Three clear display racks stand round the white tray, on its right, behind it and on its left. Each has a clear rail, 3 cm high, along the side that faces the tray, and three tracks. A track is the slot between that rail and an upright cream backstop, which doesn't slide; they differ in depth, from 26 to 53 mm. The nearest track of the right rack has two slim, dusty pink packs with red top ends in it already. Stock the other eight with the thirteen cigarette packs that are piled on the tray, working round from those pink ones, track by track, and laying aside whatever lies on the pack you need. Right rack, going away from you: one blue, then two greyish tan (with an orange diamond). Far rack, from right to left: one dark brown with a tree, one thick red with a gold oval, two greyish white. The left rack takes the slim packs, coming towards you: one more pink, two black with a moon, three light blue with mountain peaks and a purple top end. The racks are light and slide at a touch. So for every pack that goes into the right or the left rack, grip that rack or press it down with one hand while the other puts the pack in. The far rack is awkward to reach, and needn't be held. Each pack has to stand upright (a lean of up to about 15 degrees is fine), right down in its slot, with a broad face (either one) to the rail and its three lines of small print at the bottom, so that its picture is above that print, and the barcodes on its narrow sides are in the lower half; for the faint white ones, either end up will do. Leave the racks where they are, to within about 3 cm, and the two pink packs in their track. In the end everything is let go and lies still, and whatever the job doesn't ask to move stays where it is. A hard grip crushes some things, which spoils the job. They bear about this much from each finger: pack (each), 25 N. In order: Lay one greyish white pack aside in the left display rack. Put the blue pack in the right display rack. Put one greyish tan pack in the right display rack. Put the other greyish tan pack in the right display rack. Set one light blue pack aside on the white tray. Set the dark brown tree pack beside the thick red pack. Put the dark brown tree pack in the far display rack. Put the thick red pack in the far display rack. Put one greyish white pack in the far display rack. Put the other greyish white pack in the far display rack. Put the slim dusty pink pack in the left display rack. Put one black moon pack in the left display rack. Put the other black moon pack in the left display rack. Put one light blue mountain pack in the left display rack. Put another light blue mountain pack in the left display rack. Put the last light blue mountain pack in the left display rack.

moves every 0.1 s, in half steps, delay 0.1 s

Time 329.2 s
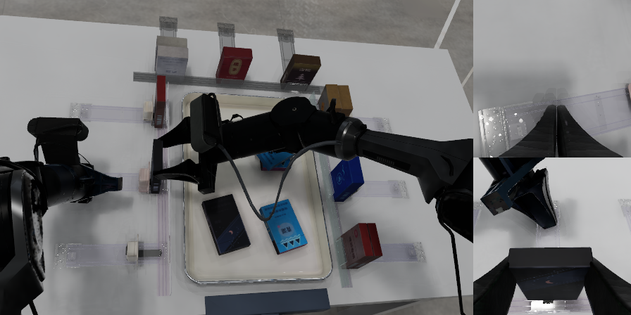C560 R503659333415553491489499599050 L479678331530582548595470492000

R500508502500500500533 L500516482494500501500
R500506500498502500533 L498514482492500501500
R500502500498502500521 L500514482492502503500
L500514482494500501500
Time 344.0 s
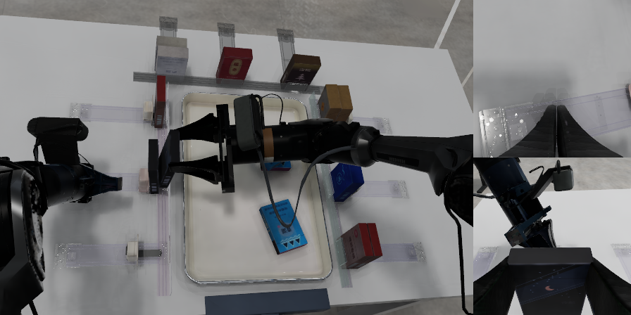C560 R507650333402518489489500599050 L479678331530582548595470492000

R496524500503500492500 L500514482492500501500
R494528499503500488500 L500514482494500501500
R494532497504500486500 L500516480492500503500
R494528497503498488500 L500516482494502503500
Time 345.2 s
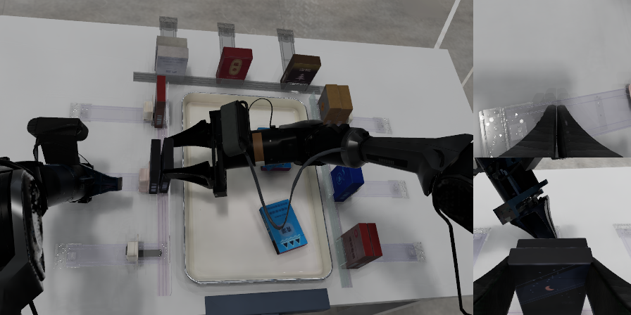C560 R506657333404528490489500599050 L479678331530582548595470492000

R500510496 L498516480494500503500
R500510496 L500516482492502503500
R500510496 L500516482492502503500
R500510496 L500514482494500501500
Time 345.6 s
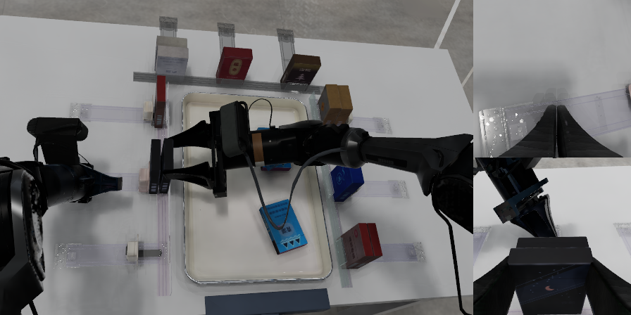C560 R506658333405528490489500599050 L479678331530582548595469492000

R500506498 L500516480494502503500
L500516480494502503500
L500516482494502503500
L500516482492502503500
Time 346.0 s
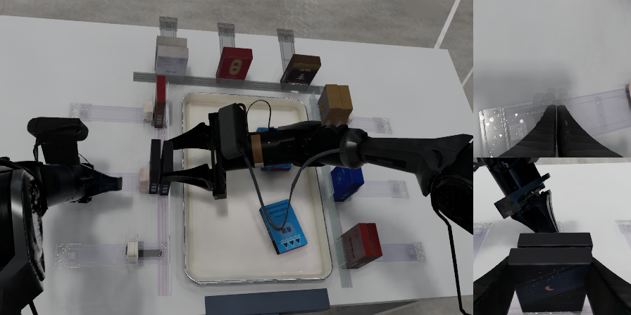C560 R506659333405529489489500599050 L479678331530582548595470492000

L500516482492502503500
L500514482494500501500
L500516480492500501500
R500504500 L500516480494502503500
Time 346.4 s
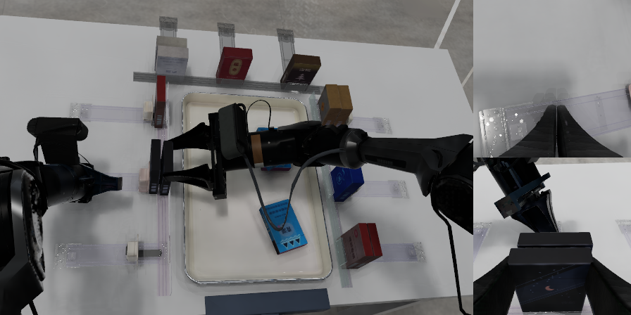C560 R506659333405530489489500599050 L479678331530582548595469492000

R500510500 L500516482494502503500
R500508500500500500533 L500514482494500503500
R500506500498502500533 L500516482492500501500
R500504502498502500521 L500516482492500501500
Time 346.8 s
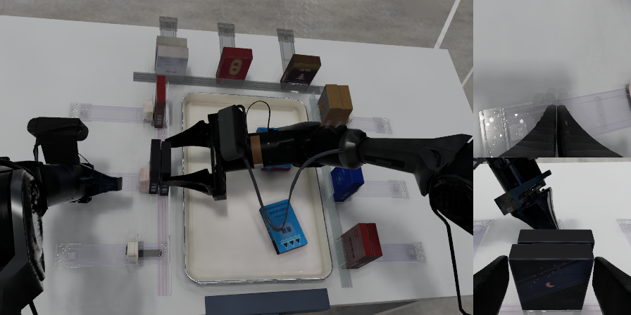C560 R506659333405530489488499599070 L479678331530582548595470492000

L500514482494500503500
L500516480494500503500
L500516482494502503500
L498516482492500503500
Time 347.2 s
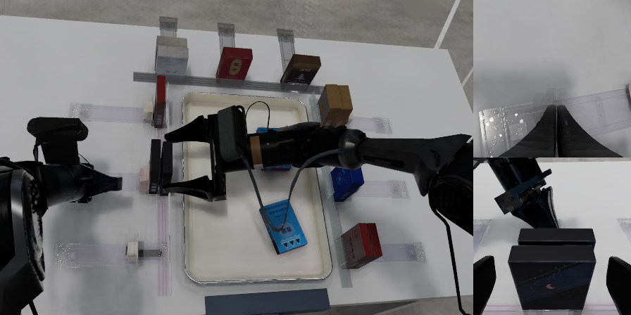C560 R506660333405530489488499599082 L479678331530582549595470492000

R522488502 L500516482492500503500
R544476503 L500514482492500501500
R559476491513502493500 L498516480492500503500
R568476484525500489500 L498516480494502503500
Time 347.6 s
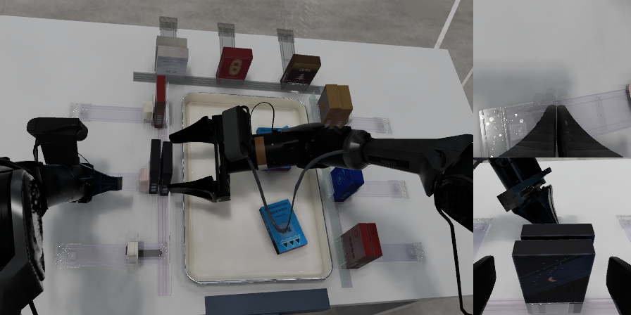C560 R509659333405531490489499599082 L479678331530582549595469493000

R557494472536498482500 L500516482494502503500
R546512469541498478500 L500514482494502503500
R538526470543498475500 L500516480494502503500
R531528471543498475500 L500516482494502503500
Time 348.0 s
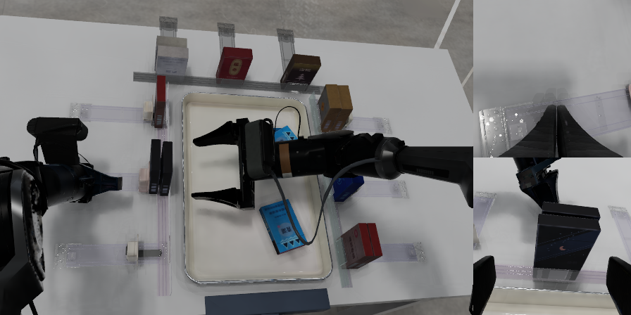C560 R518658329409541496488482598082 L479678331530582548595469492000

R529524479543498475500 L500516482494502503500
R528522483543496475500 L500516482492502503500
R527520489541494474500 L500516482492502503500
R529518493539494472500 L500514482494500501500
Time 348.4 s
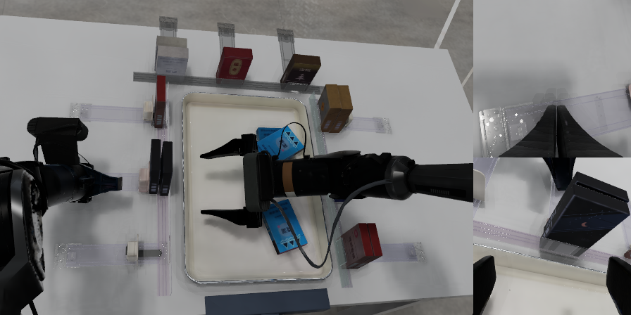C560 R522661326416553505481461590082 L479678331530582548595469492000

R528514497539494472500 L500516480492500503500
R528512499539492472500 L500516480494502503500
R528510501538490470500 L500516482494502503500
R528508503538490470500 L498514482494500503500
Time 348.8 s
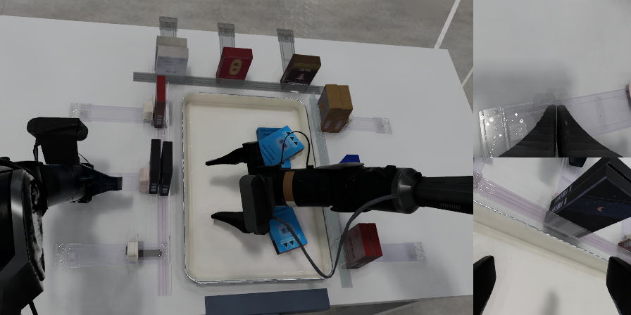C560 R526664325424564514469446578082 L479678331530582548595469492000

R528506505536490470500 L500516482492502503500
R530504505536488468500 L500516482492500503500
R532502504534486468500 L500514482494500501500
R532502502532484465500 L498516480494500503500
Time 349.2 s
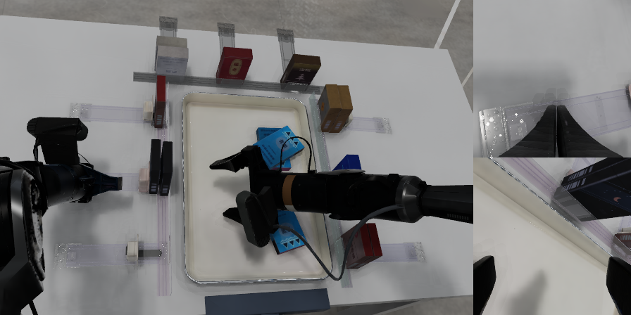C560 R529665326435572523454438563082 L479678331530582548595469492000

R532500500530484465500 L498514482494502503500
R534500498528482465500 L500516482494502503500
R535496496526478463500 L500516482492502503500
R537496492525476460500 L500514482494502503500
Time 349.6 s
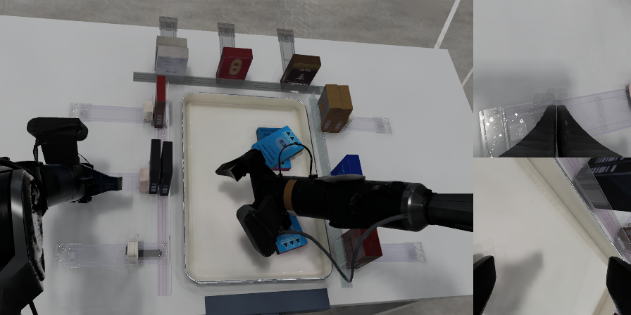C560 R533665325447579530437439548082 L479678331530582549595469492000

R540498486521474460500 L500514482494500501500
R540496484516474462500 L500516480492502503500
R540492482514474463500 L500516482494502503500
R540492480514472463500 L500514482494502503500
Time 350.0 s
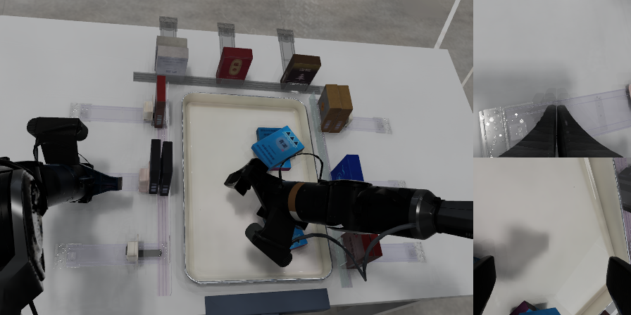C560 R539666322461586532418451531082 L479678331530582548595469492000

R541492476512470465500 L500514482494502503500
R543492475510470465500 L500516482492502503500
R548496471506468464500 L500516482492500501500
R552500468504468462500 L500514482494500503500
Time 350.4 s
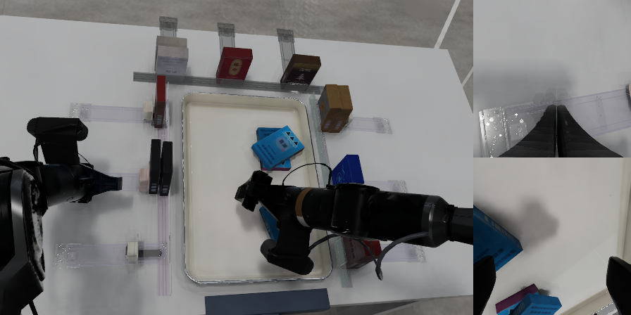C560 R545665318472591532407467513082 L479678331530582548595469492000

R554504464502466462500 L500516480494502503500
R555506462500466464500 L500516482494502503500
R552508464498466466500 L500516482494502503500
R548508469497470472500 L500516482492502503500
